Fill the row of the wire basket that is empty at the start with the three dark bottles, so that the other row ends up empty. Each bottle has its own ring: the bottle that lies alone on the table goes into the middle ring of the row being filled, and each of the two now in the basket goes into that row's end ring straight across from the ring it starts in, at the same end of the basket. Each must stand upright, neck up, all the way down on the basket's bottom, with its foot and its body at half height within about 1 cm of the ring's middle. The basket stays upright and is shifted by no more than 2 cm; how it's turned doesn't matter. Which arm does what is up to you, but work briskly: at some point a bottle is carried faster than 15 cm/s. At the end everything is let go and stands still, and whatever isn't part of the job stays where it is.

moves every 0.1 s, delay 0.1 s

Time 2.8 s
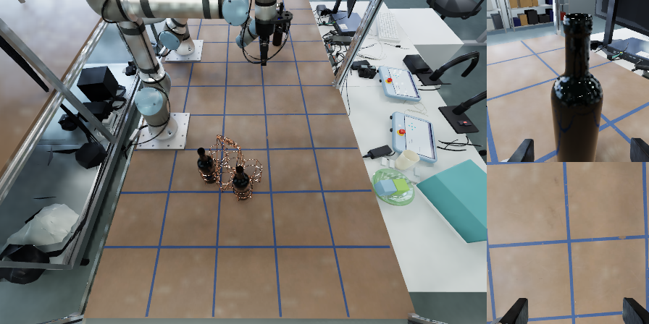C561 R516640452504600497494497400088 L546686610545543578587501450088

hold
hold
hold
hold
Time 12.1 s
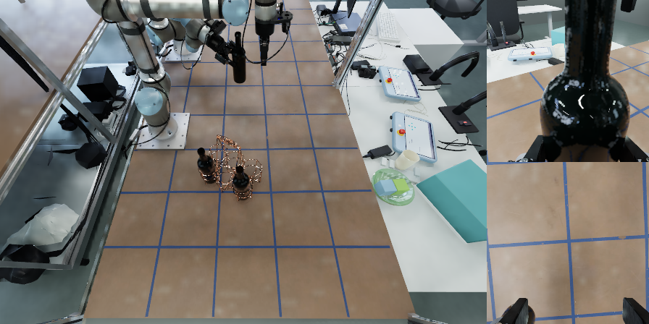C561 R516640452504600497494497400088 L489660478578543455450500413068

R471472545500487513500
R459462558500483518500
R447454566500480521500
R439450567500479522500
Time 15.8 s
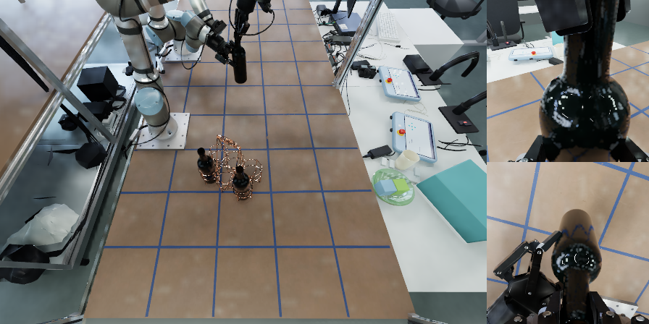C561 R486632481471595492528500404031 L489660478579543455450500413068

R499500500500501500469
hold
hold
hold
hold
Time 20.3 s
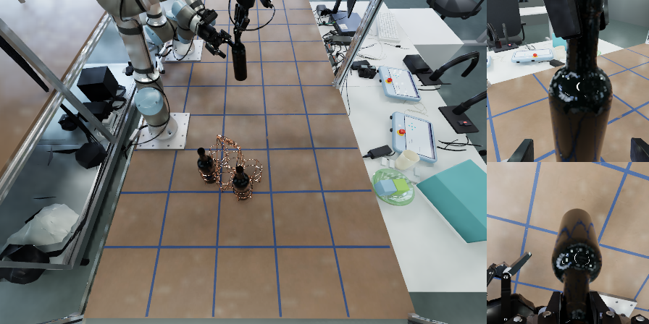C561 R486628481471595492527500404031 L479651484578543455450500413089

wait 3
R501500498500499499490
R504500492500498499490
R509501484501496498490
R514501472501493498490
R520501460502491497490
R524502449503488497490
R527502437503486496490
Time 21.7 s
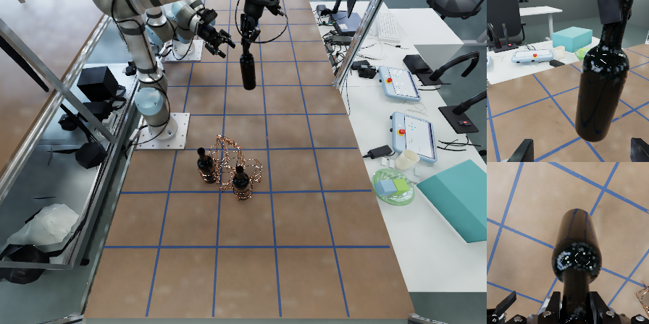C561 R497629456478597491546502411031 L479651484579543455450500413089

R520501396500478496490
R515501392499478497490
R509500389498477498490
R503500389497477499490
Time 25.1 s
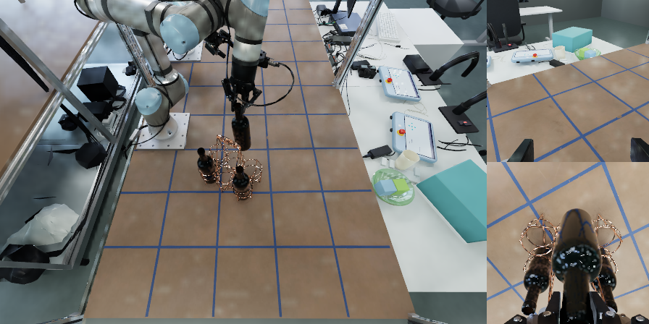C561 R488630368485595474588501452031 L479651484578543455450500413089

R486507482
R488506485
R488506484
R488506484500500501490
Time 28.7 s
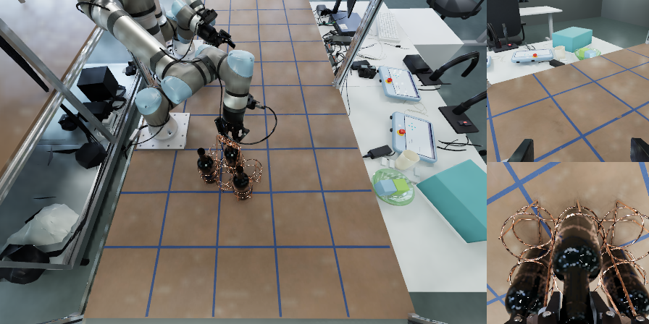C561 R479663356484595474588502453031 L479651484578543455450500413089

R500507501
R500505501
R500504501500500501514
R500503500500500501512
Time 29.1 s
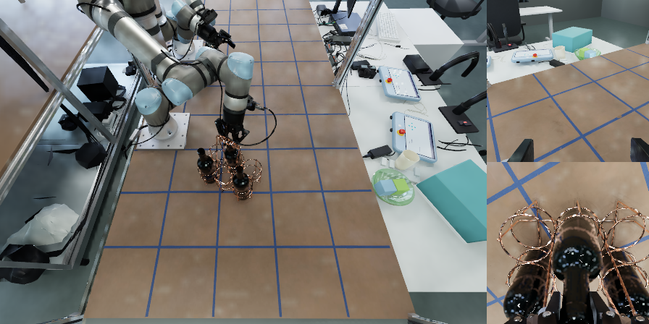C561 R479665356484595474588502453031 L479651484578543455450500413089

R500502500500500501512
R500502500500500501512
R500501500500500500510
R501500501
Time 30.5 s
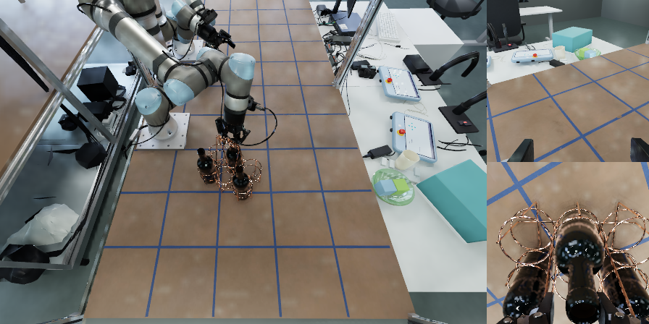C561 R480665357483595474588502453043 L479651484578543455450500413089

R509486518
R510485518
R510485518
R508487515
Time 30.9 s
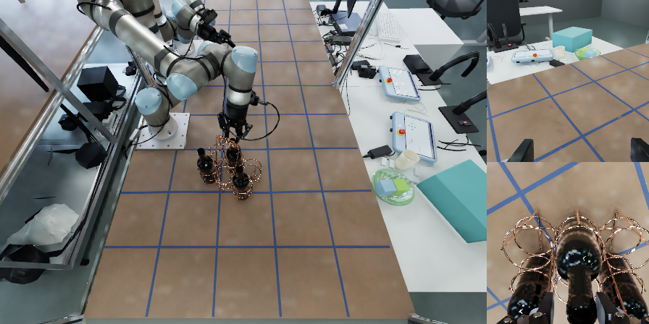C561 R482662362483595474588502453043 L479651484578543455450500413089

R508487515
R508487515
R508486516
R509486517
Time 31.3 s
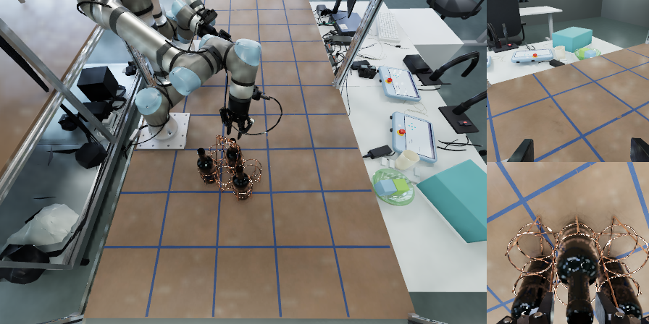C561 R484659365483595474588502453043 L479651484578543455450500413089

R509485518
R510485518
R510485519
R508488515
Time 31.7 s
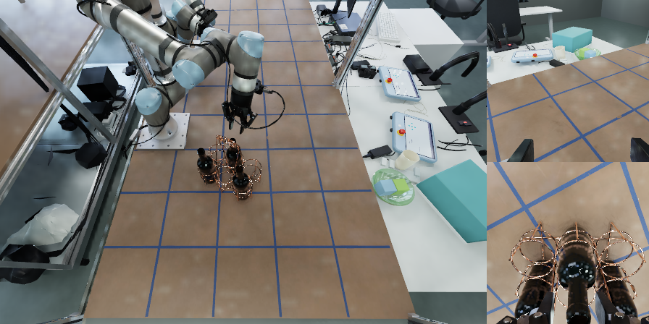C561 R487656370484595474588502453043 L479651484578543455450500413089

R508488515
R508488515
R508487516
R509487517
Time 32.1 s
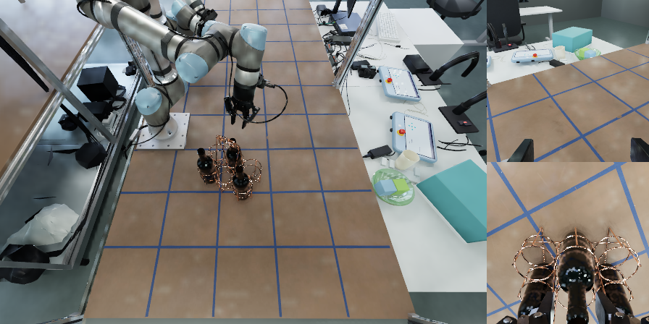C561 R489653374484595474588502453043 L479651484578543455450500413089

R509486518
R510486518
R510486519
R508489515
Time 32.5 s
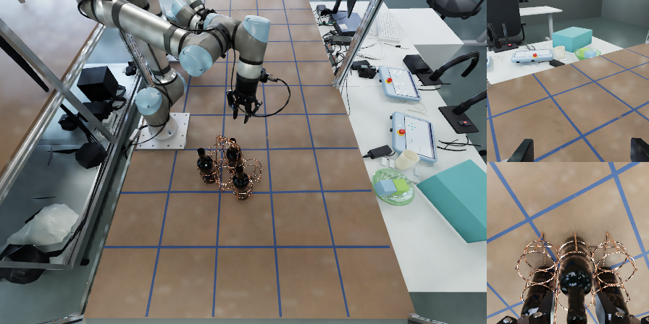C561 R491650377484595474588502453043 L479651484578543455450500413089

R506492511
R503495506
R502497503
R501498502
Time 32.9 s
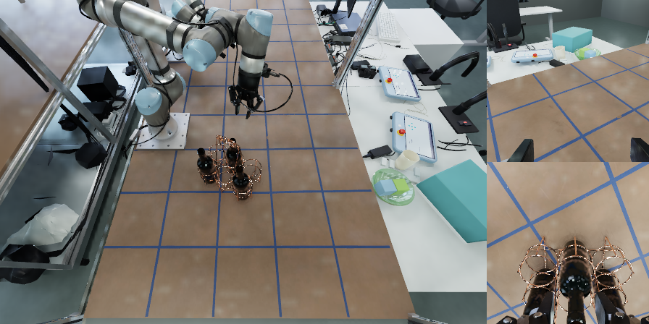C561 R492648380484595474588502453043 L479651484578543455450500413089

hold
hold
hold
hold
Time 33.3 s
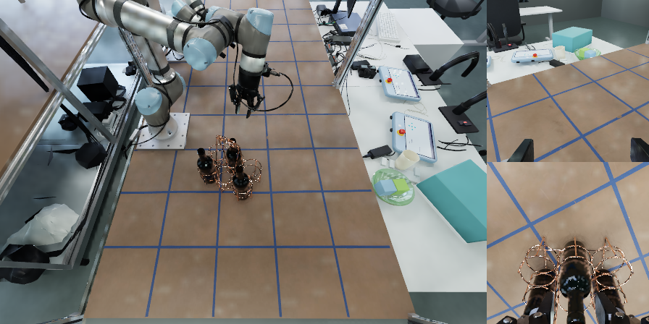C561 R493648381483595473588502453043 L479651484578543455450500413089

hold
R500500497500502500500
R502500493500506500500
R504500485501513500500
R507500475501522500500
R509500465502531499500
R510500455502539499500
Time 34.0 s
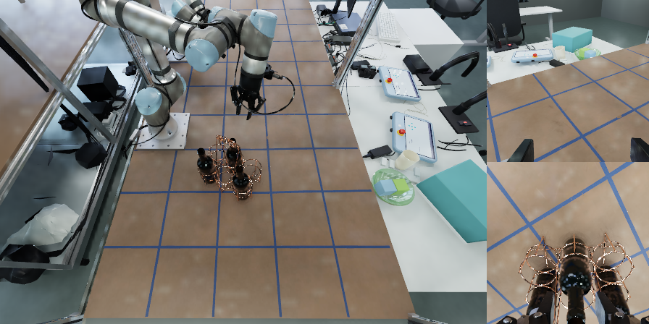C561 R494647377480595476582502442043 L479651484578543455450500413089

R510501446502547500500
R509502439501553501500
R508503433501557502500
R505505428500560503500
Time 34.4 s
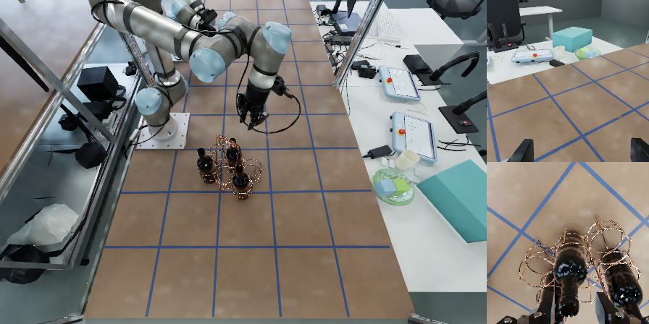C561 R496648364473595487553503415043 L479651484578543455450500413089

R501507426499561504500
R498508425499561505500
R494509427499559506500
R491510431499556507500
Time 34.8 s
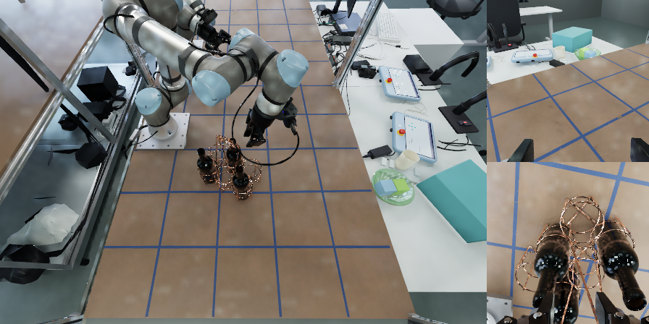C561 R497649346467594502505504400043 L479651484578543455450500413089

R490510437499551507500
R489510445499544507500
R490509455499536507500
R492507467499527505500
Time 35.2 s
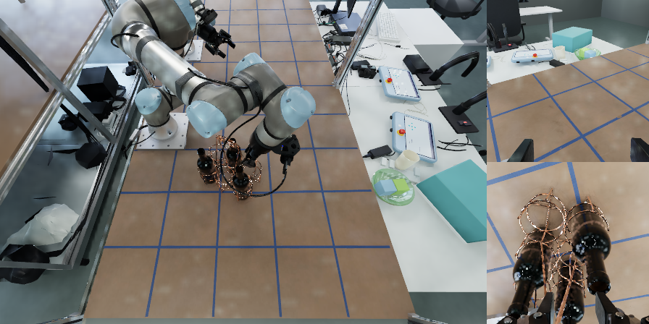C561 R495651332464592515465502406043 L479651484578543455450500413089

R494505479500517503500
R496503488500510502500
R498502494500505501500
R499501497
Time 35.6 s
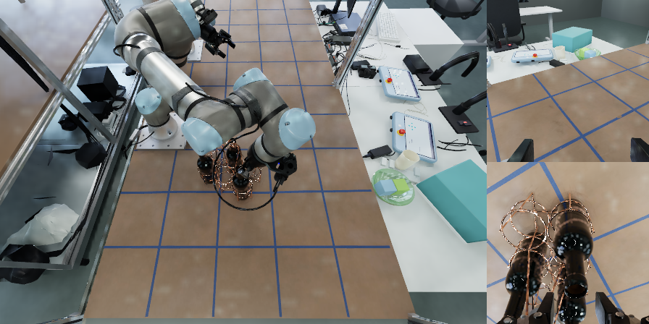C561 R493652327464591519453500412043 L479651484578543455450500413089

hold
hold
hold
hold
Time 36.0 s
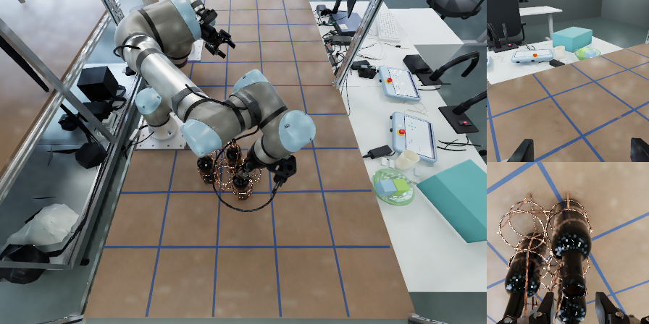C561 R493652326464591520451500413043 L479651484578543455450500413089

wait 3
R499505502500500500509
R498511503500500500509
R497517505500500500509
R497520506500501500509
R497516506
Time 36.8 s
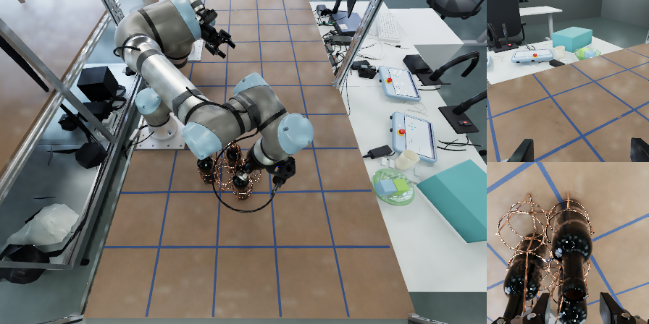C561 R493656327464591520451500413052 L479651484578543455450500413089

R496517506
R494517506
R493519506
R492520506
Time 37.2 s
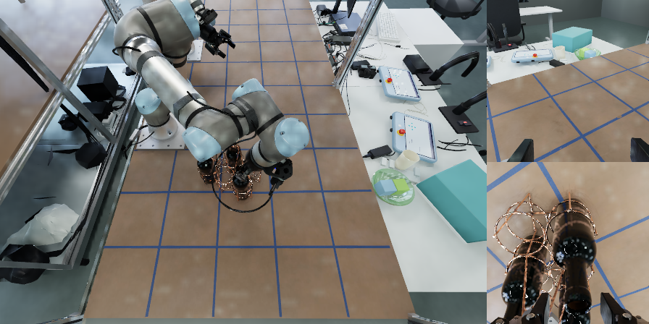C561 R492660328464591521451500413052 L479651484578543455450500413089

R493517504
R494514504
R494512503
R495510503
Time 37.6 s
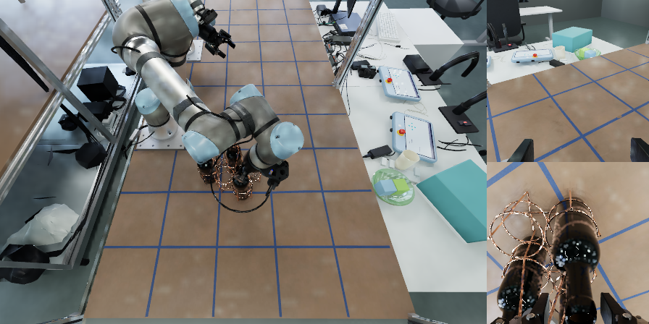C561 R490664329464591521450500413052 L479651484578543455450500413089

R496508502
R497506502500499500460
R498503501500499500460
R498501501500499500460
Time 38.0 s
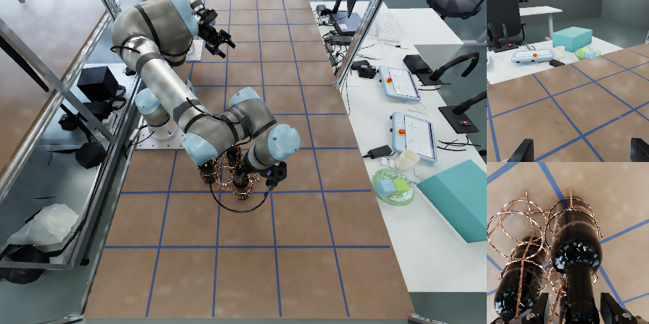C561 R489667330464591521451500413052 L479651484578543455450500413089

hold
R499499500499500500461
R499499500499500500470
R500499500499500500470
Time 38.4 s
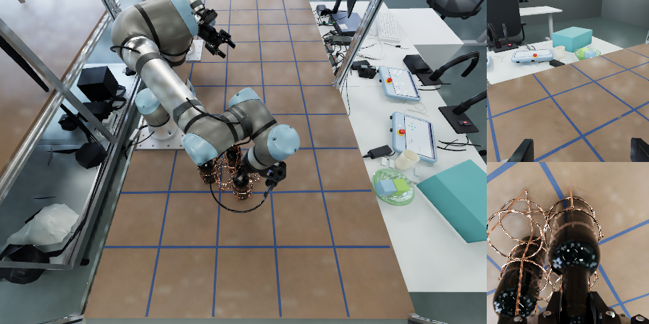C561 R489667330464591521451500413030 L479651484578543455450500413089

R500499500500500500469
hold
hold
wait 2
R501497500
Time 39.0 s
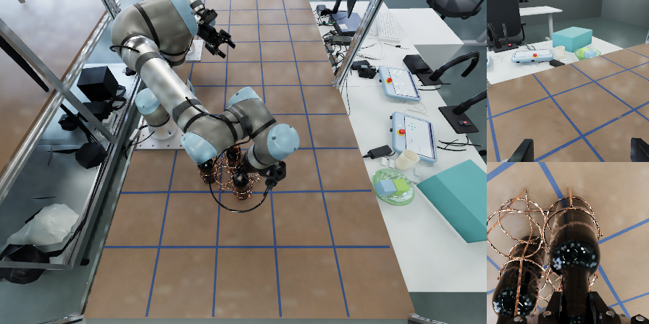C561 R489666330464591520451500413030 L479651484578543455450500413089

R501494500
R502488501
R502484502
R502480502
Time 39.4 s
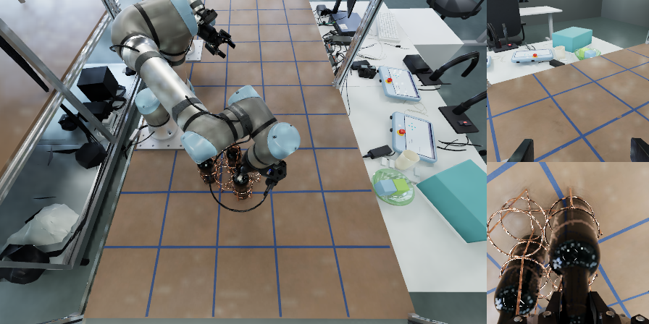C561 R489664330464591520451500413030 L479651484578543455450500413089

R502478502
R502476502
R503475502
R503476503
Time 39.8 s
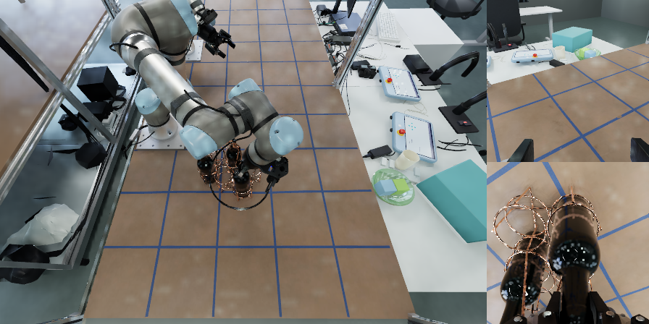C561 R490659330464591521451500413030 L479651484578543455450500413089

R502476502
R501476502
R500476501
R500475501
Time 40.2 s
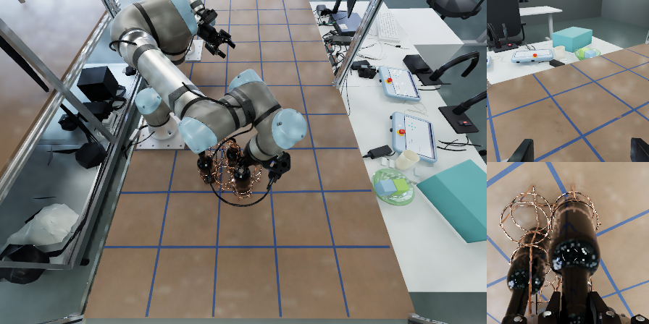C561 R490654331464591521451500413030 L479651484578543455450500413089

R500475500
R500475500
R500477500
R500477500
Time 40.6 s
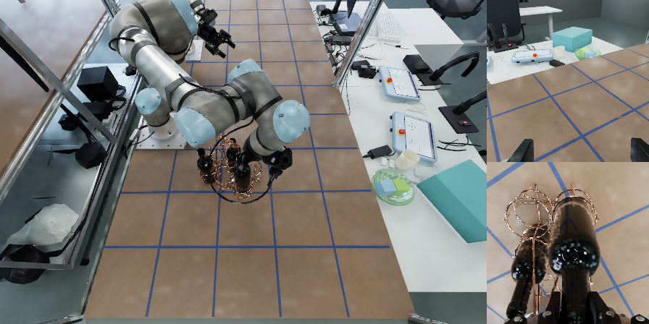C561 R490648331464591521451500413030 L479651484578543455450500413089

R500477500
R500476500
R500476500
R500476500
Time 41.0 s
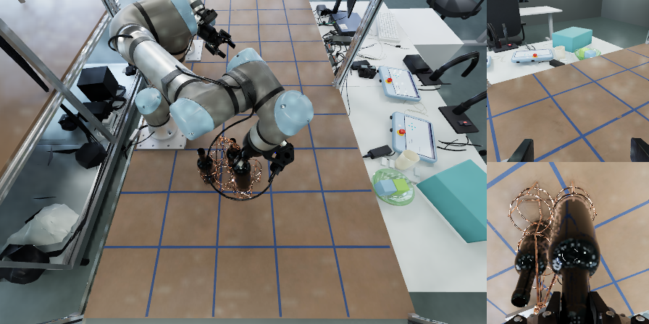C561 R490642331464591520451500413030 L479651484578543455450500413089

R500476500
R500479499
R500484499
R500490499
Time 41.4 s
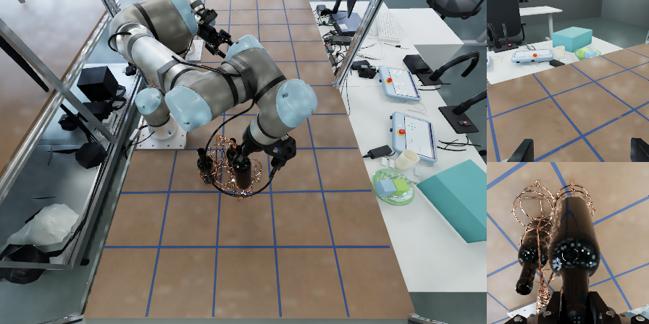C561 R490636331464591520451500413030 L479651484578543455450500413089

R500495499
hold
hold
hold
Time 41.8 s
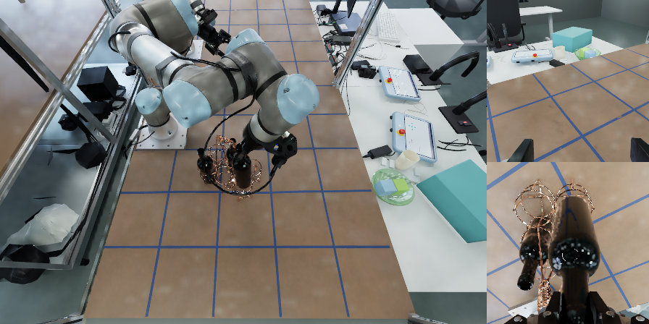C561 R490634331464591520451500413030 L479651484578543455450500413089

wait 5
R505501503
R511501505
R516501507
R519500508
R519500512
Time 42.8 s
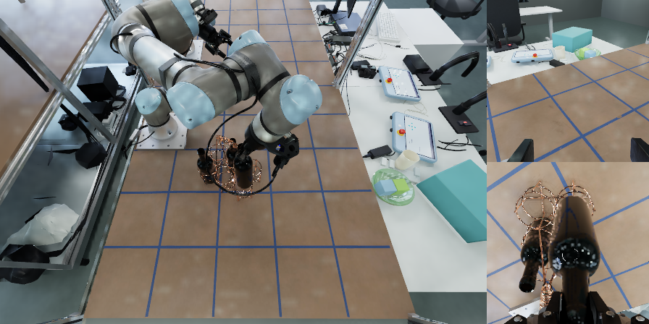C561 R492635331464591520451500413030 L479651484578543455450500413089

R518499515
R517499518
R515499519
R514499520
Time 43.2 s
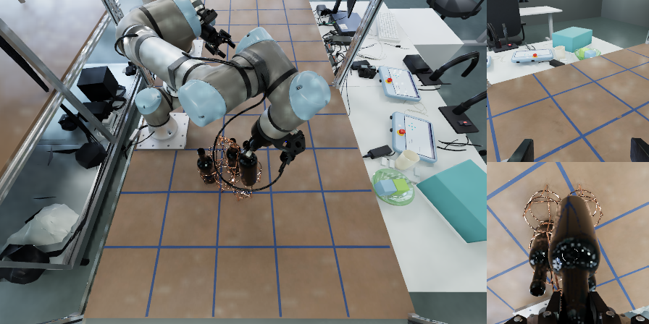C561 R497635335464591520451500413030 L479651484578543455450500413089

R513499521
R513499522
R512499521
R509499523
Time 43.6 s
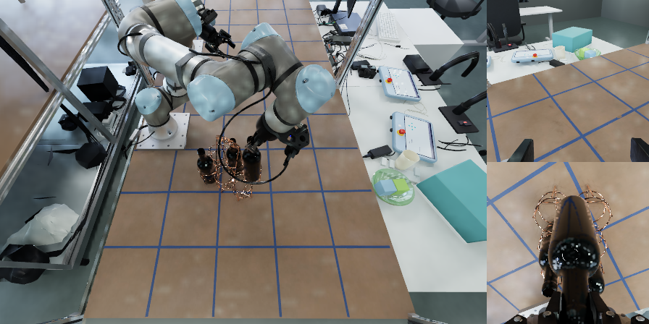C561 R500635339464591520451500413030 L479651484578543455450500413089

R505499524
R503498525
R501498524
R500498521
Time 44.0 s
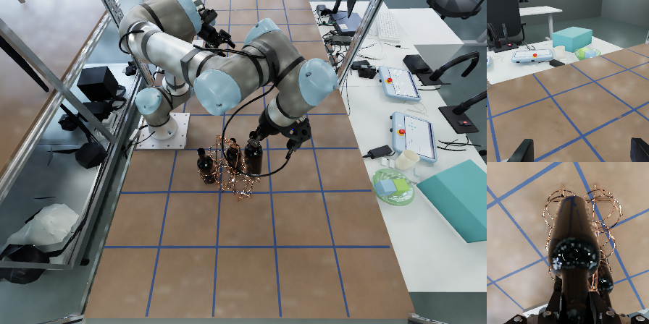C561 R501635345464591521451500413030 L479651484578543455450500413089

R499498518
R499499514
R498499511
R499502508
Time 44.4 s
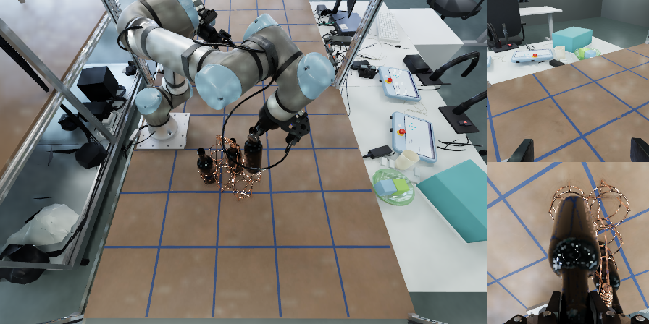C561 R501635348464591521451500413030 L479651484578543455450500413089

R499505505
R500510504
R500514502
R500518502
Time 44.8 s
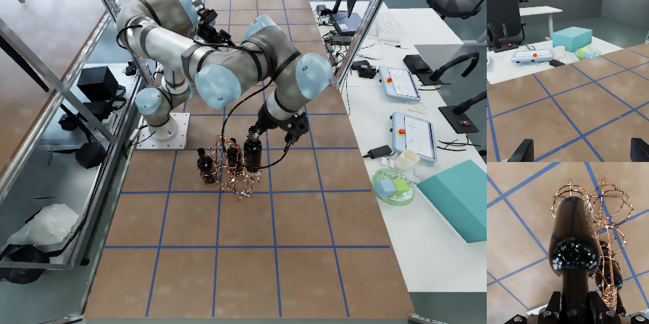C561 R501637349464591521451500413030 L479651484578543455450500413089

R500520502
R500521502
R500522502
R500523502
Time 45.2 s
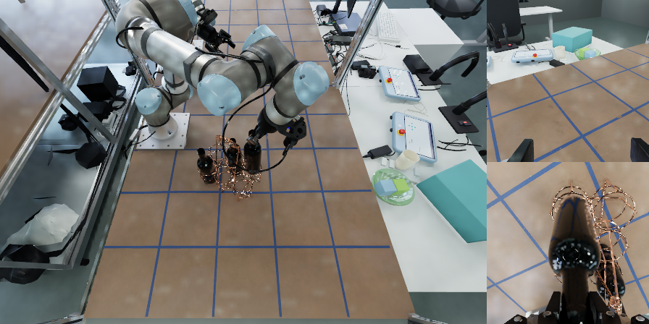C561 R501643350464591521451500413030 L479651484578543455450500413089

R501518502
R501518501
R501519501
R500520501
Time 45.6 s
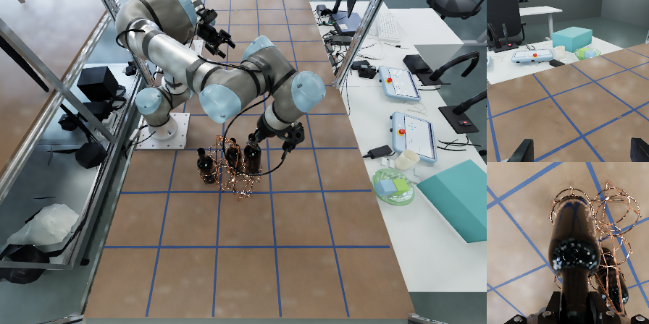C561 R501647350464591520451500413030 L479651484578543455450500413089

R500522502
R500523502
R500518502
R501518502
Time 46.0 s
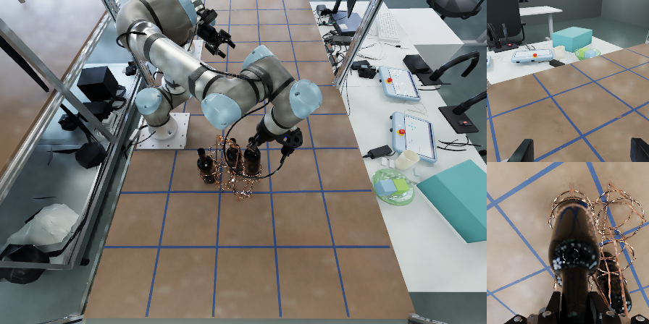C561 R500653350464591521451500413030 L479651484578543455450500413089

R501518501
R501520501
R501522501
R501524501
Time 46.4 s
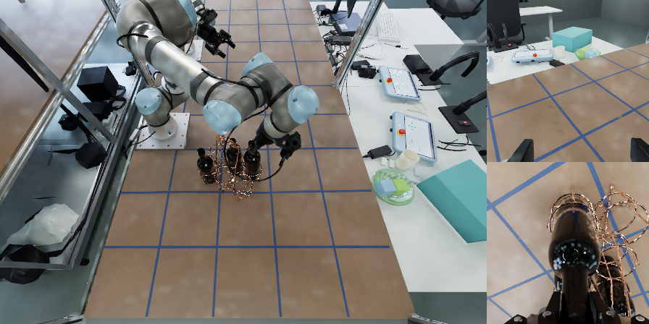C561 R501658350464591520451500413030 L479651484578543455450500413089

R500520501
R500518502
R500517502
R501514501
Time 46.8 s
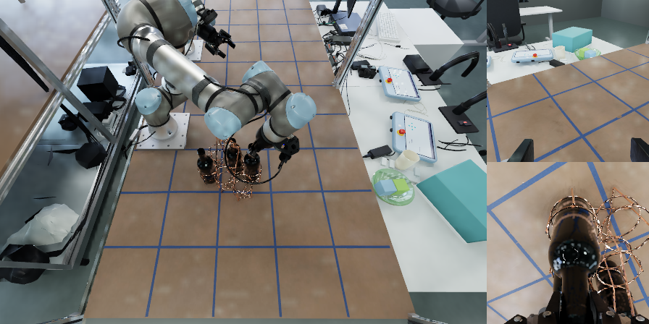C561 R500663350464591520451500413030 L479651484578543455450500413089

R501513501
R501510501
R501508501
R501505501
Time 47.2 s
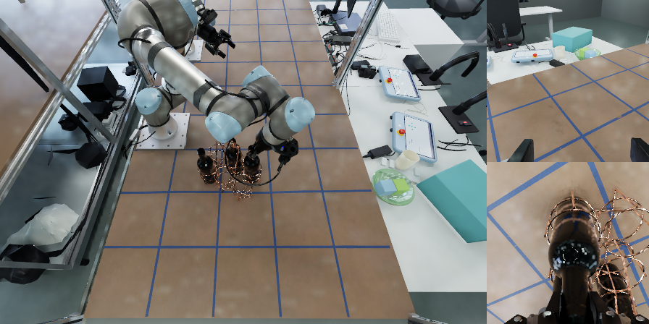C561 R500665350464591520451500413030 L479651484578543455450500413089

R501504501
R501502502501500500514
R500501502501500500512
R500501502501500500512
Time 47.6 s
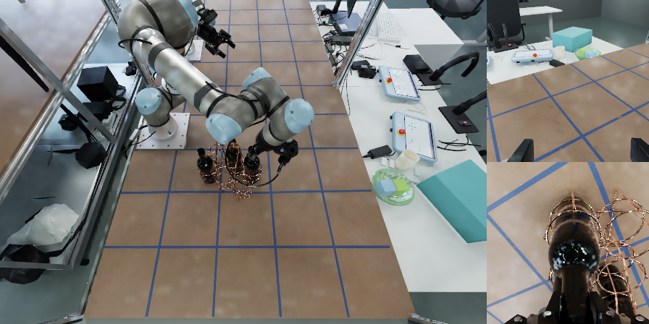C561 R501666350464591520451500413030 L479651484578543455450500413089

R500500501500500500512
R500500501500500500510
hold
hold
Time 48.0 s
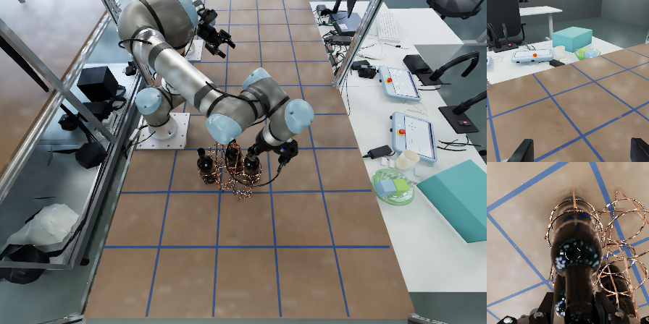C561 R501667350464591521451500413043 L479651484578543455450500413089

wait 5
R500494500
R500488500
R500482500
R500477500
R500475500
R500474499
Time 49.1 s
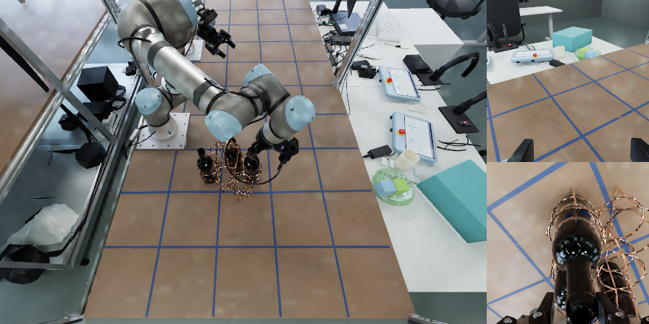C561 R501662350464591521451500413043 L479651484578543455450500413089

R500475499
R500475499
R500475499
R500474500
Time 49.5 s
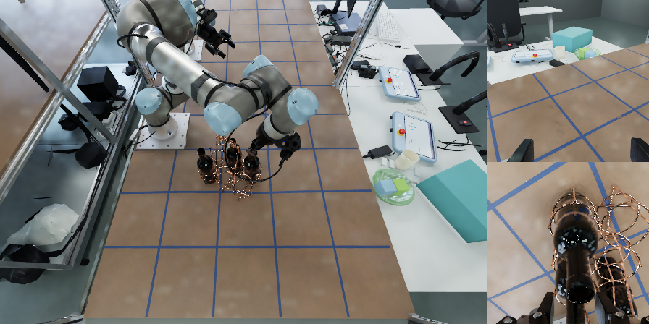C561 R501657350464591521451500413043 L479651484578543455450500413089

R500474500
R500474500
R500474500
R500474499
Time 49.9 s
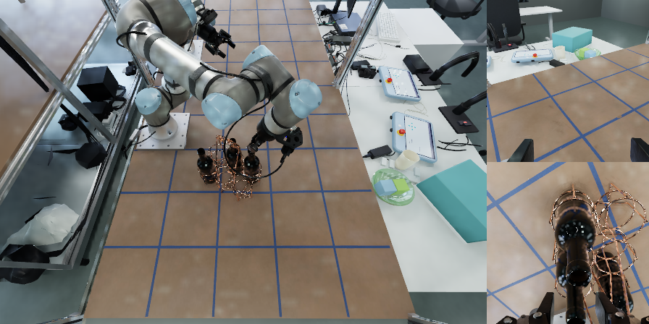C561 R501651350464591521451500413043 L479651484578543455450500413089

R499474499
R499474499
R499474499
R499475499
